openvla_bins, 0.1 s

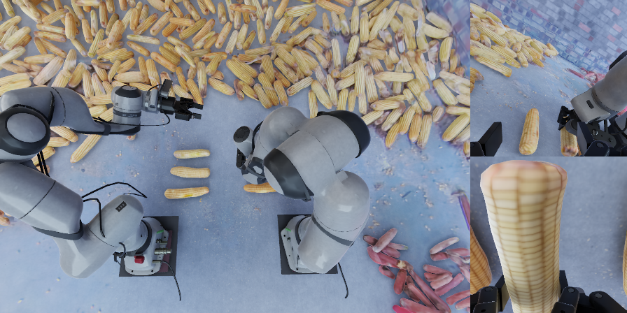R 156 47 1148, 38 36 85, 8 -93 36, 49. L -146 -193 1024, 97 16 17, 2 65 -76, 78. Camera 1165, 0 -32 -95

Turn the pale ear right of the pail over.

126 130 133 128 128 128 24 128 128 128 127 128 128 225
